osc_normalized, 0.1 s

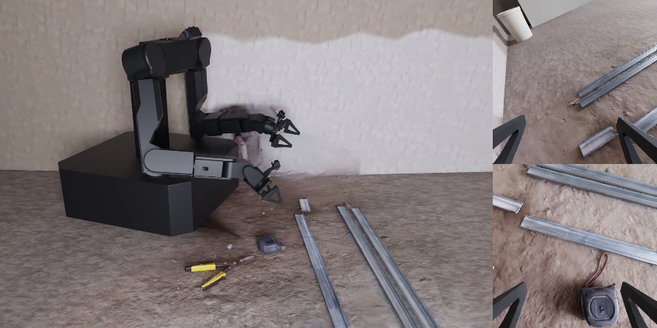R 467 -106 178, 54 39 -74, 63 -77 5, 99. L 449 236 306, 93 2 -36, -9 -95 -29, 99. Camera 904 -1604 878, -32 88 -34, 94 34 0

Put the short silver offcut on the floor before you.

[-0.010, -0.103, -0.097, -0.069, 0.121, 0.017, -0.99, 0.000, 0.000, 0.000, 0.000, 0.000, 0.000, -0.99]
